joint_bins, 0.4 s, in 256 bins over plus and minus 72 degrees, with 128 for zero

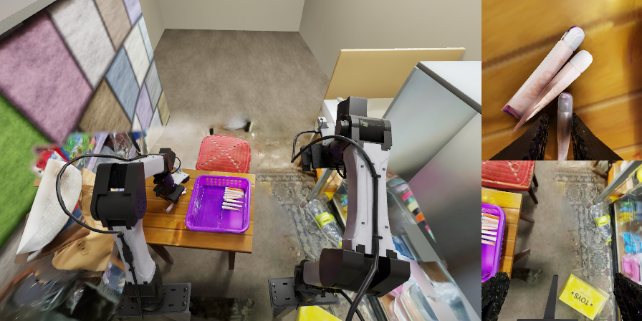R joints -14 78 98 -85 -6 -12, 276 -275 308, 43 0 -90, -1 -100 -1, 94. L joints -1 114 71 -47 0 25, 350 224 7, 1 0 -100, -45 -89 -1, 23. Camera -125 -19 810, 64 -4 -76, -5 -100 1

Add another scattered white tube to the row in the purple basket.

128 128 128 128 128 128 255 128 127 130 127 128 128 9
